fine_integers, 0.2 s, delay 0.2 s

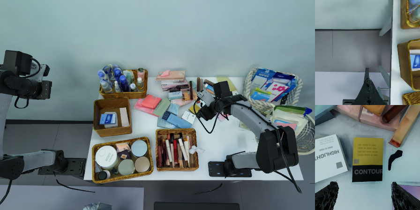R 279 -288 69, 29 29 -91, 71 -71 0, 66. L 235 391 287, 39 1 -92, 1 -100 0, 0. Camera -153 -43 950, 46 -1 -89, 2 -100 2
27913,-28802,6857,-27031,-11184,-5750,6646,23473,39090,28746,-30738,-82,-6283,0

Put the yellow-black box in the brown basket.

30562,-26509,6747,-26701,-11245,-6500,6318,23473,39090,28747,-30732,-84,-6313,0
